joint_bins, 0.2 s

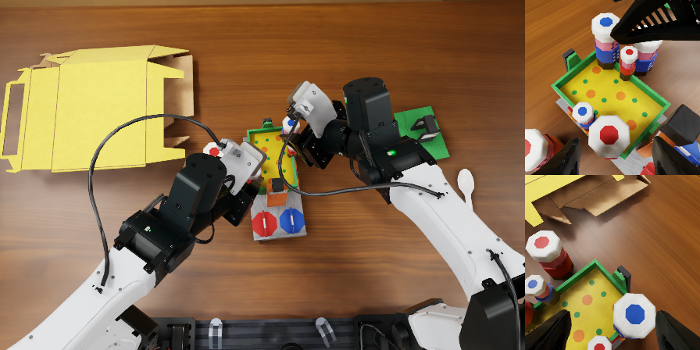R joints 20 86 58 -15 -25 -23, 357 -39 181, 46 62 -63, 80 -60 0, 53. L joints -34 64 41 -16 3 3, 270 46 180, 59 -50 -63, -65 -76 -1, 47. Camera 28 21 917, 31 0 -95, -1 -100 0

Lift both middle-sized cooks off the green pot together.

129 128 128 128 129 128 139 132 128 127 129 129 129 122
